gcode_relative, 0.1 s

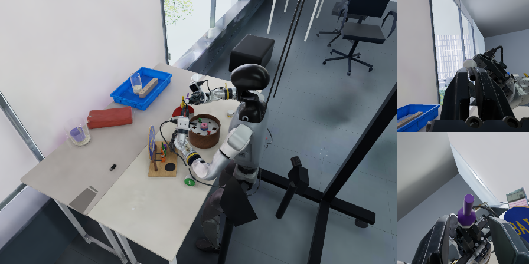R 297 -51 239, 29 86 42, 78 4 -63, 35. L 286 -2 237, 21 -81 55, -94 -32 -10, 5. Camera -102 813 966, 26 -66 -70, -93 -38 1

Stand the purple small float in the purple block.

T1 G91 G1 X-0.1 Y2.7 Z1.2 A0.3 B-0.1 C0.2 S35.7
T2 G91 G1 X0.0 Y0.0 Z0.0 A0.0 B0.0 C0.0 S0.0
